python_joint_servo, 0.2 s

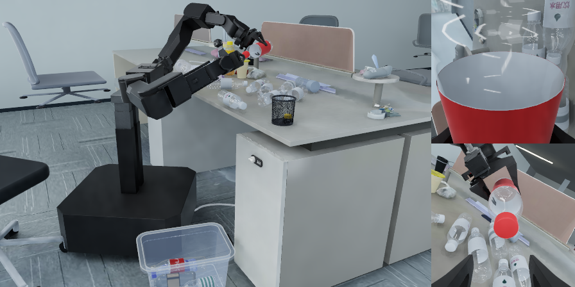R joints -97 61 76 -106 -76 20 5, 442 -134 953, 45 89 8, 77 -43 47, 49. L joints -35 -160 53 85 59 -29 -23, 539 46 974, 78 -32 -53, -45 30 -84, 58. Camera 528 -1825 1189, -10 93 -34, 99 11 0
right.servo_j([-1.696, 1.071, 1.334, -1.853, -1.320, 0.355, 0.090])
right.gripper.move(0.049)
left.servo_j([-0.606, -2.799, 0.924, 1.481, 1.028, -0.507, -0.408])
left.gripper.move(0.058)

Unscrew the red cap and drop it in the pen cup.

right.servo_j([-1.694, 1.064, 1.334, -1.846, -1.319, 0.353, 0.089])
right.gripper.move(0.050)
left.servo_j([-0.610, -2.798, 0.921, 1.479, 1.027, -0.513, -0.409])
left.gripper.move(0.047)
